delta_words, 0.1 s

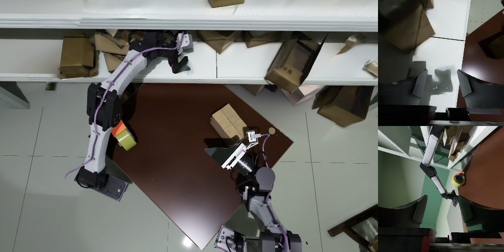R 70 821 167, -75 -8 66, 10 97 24, 87. L -13 908 573, 84 51 18, 17 6 -98, 84. Camera 1039, 0 96 29, 100 0 0

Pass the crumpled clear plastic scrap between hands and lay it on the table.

R open 1 L left 1 down 34 near 14 tipnear 5 cw 5 tipleft 3 open 1
